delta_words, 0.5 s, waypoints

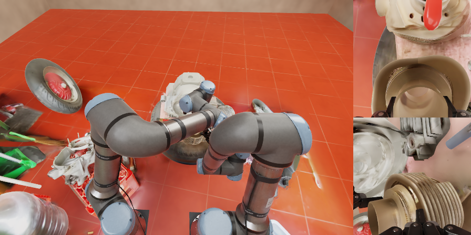R 160 859 592, -46 56 68, 32 83 -46, 0. L 103 836 640, -15 99 1, 10 0 99, 62. Camera 1183, 0 77 64, 100 0 0

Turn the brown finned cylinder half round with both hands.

R right 9 down 2 away 14 tipaway 1 ccw 12 tipleft 2 close 1 L up 2 away 1 ccw 18 tipright 1 close 40
